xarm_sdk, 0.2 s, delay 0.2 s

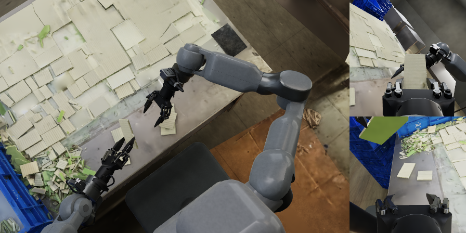R 421 -80 106, -18 74 -65, 96 0 -27, 78. L 381 31 231, 38 -89 -26, -51 -44 74, 58. Camera 163 -12 1400, 16 -11 -98, -59 -81 0
right.set_servo_cartesian([420.5, -80.1, 105.8, -157.3, -45.3, 73.5])
right.set_gripper_position(739)
left.set_servo_cartesian([380.6, 31.2, 230.5, 109.7, -38.3, 10.8])
left.set_gripper_position(548)

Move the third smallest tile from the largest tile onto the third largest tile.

right.set_servo_cartesian([415.7, -123.0, 82.3, -174.1, -33.8, 107.0])
right.set_gripper_position(749)
left.set_servo_cartesian([379.6, 31.7, 228.1, 112.4, -39.2, 8.6])
left.set_gripper_position(441)
